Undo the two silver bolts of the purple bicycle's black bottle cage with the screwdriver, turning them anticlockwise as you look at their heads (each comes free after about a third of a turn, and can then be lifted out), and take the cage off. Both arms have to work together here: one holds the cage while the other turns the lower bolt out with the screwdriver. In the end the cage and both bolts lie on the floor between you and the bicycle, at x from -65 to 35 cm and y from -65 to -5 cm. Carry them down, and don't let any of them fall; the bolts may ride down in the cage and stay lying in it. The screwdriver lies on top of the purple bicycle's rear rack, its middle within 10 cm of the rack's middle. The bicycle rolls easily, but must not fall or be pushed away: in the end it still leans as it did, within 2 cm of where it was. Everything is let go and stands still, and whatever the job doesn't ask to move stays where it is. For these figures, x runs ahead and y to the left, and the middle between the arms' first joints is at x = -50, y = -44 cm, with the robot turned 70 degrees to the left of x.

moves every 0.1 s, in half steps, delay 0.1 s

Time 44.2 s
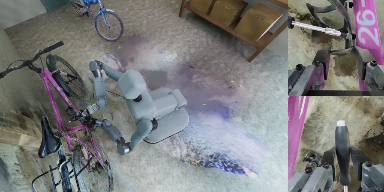C562 R339783337417496444458436565022e392742458 L334812356407467517493561579034e465808283

R506516494510498503490
R504516493510498503490
R501514494510500503490
R503512495507500504490
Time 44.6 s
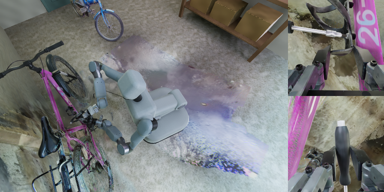C562 R340785335418498443460431560022e390741456 L334812356407467517493561579034e465808283

R505514496507500504490
R504514497508500502490
R500510500506500501490
R497508501
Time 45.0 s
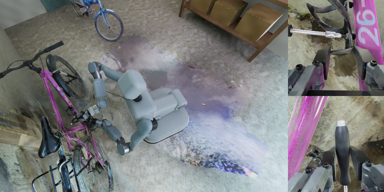C562 R341787334418498443462427557022e390741454 L334812356407467517493561579034e465808283

R499506502
R499506502
R499504502
R499504502
R499504502
R499504502
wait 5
R500502500503494495490 L499498497496500498490
R500502500506490489490 L499496497495502497490
R502500501508484481490 L501494498495502497490
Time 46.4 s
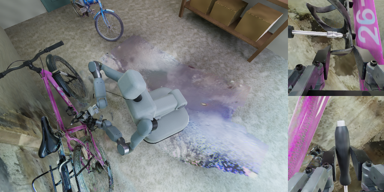C562 R341788334420502440458427554022e391740457 L334812356407468518494563578034e465808282

R502498501509480475490 L501494498495500497490
R501496503509478475490 L501494498495500497490
R500496500509478475490 L501494498495500497490
R497496501509478475490 L501494498495500497490
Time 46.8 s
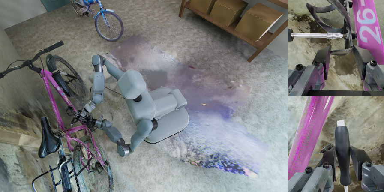C562 R342788333432519429438433540022e399733467 L334811355406471520495566575034e465807279

R497494501509478475490 L501494498496502500490
R496494503509480475490 L501494498496502500490
R495494502511480476490 L499494497495500497490
R495494502511478476490 L499494497
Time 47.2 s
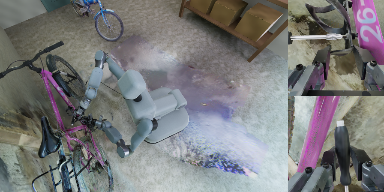C562 R343788332451536421421444523023e405730473 L334811355406473521497569572033e465805277

R493494501511478476490 L500494500
R493494501511480476490 L498496499
R493496501511480476490
R493496501509478475490
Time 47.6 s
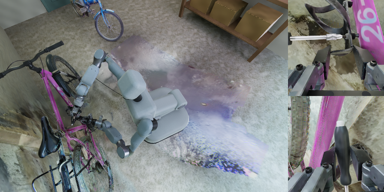C562 R343787332473550418409460505023e404726472 L334810355406474521497570572033e465805276

R491496500509478475490
R491496500508484481490
R492498498507488488490
R495498497501498498490
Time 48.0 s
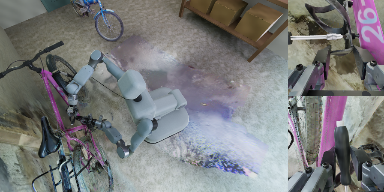C562 R343787332494558419404475489023e400722466 L334810355406474522497569572033e465805276

R493496496497506510490
R501494494497506510490
R504492493497506505490
R505490491497504505490
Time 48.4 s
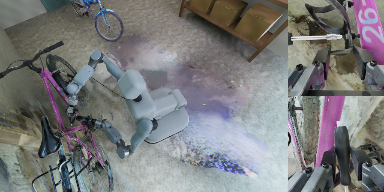C562 R343787332490557418404472492023e400722466 L334810355406474521497569572033e465805276

R504488488496504507490
R503486490495506509490
R501484494495506509490
R500478496491512516490
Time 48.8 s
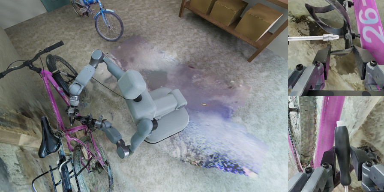C562 R343786331484555418405468497023e402723468 L334810355406474521497569572033e465805276

R497470496487520520490
R504472500486522522490
R504472502488522526490
R505476507490522527490
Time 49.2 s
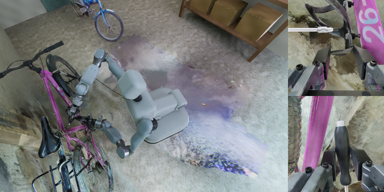C562 R340781332463544418412454515023e406726473 L334810355406474521497569572033e465805276

R504480509490522527490
R501482510490522527490
R501482512490522527490
R501484512491522525490
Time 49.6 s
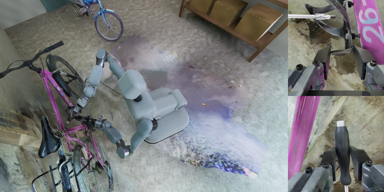C562 R338776335441528424428439534023e408729476 L334810355406474521497569572033e465805276

R501486512492520523490
R505492503496510516490
R503498504494512515490
R497494510492518519490
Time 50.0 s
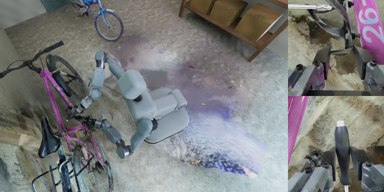C562 R337773338428514432443432546023e405731473 L334810355406474521497569572033e465805276

R505502503495512513490
R504502502496508512490
R499500506495510513490
R499504506494510511490
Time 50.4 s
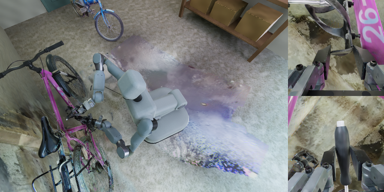C562 R336773340420503440456428554023e400733469 L334810355406474521497569572033e465805276

R499504502497504505490
R500502500498502504490
R498496499
R501496498
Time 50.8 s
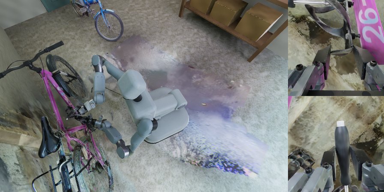C562 R336775341418500443461428557023e398734466 L334810355406474521497569572033e465805276

R501494498
R501494498
R499494497
R499494497
R501494498
R501494498
hold
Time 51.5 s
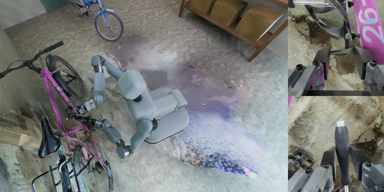C562 R336774341418499443461428557023e397734465 L334810355406474521497569572033e465805276

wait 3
L500500500496502498490
L500498500493502496490
L500496500494500499490
hold
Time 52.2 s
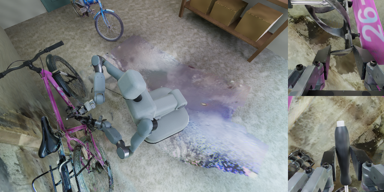C562 R336774341418499443461428557023e398734466 L334810354406475522498571570033e465804275

hold
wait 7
R495494509493500496490
R490486515483502493490
R486486522481504490490
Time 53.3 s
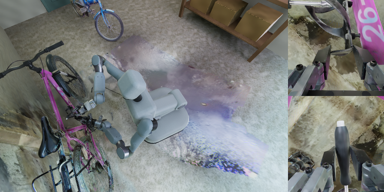C562 R336773342418498443460431560023e398734466 L334810355406476523498572569033e465804275

R486488522481502490490
R491496516488500493490
R494506511
R496510507
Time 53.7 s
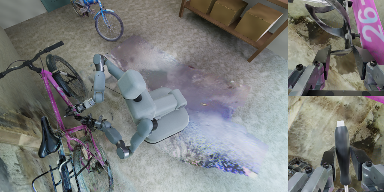C562 R334770345418495444457440568023e401735470 L334810355406476523498572569033e465804275

R498508508
R498508508
R497506505
R498504504
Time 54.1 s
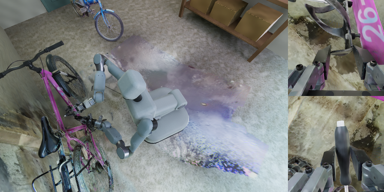C562 R333770346417495444457440568023e401736470 L334810355406476523498572569033e465804275

R495502504
R497502505
R499502506
R499506502504500500490
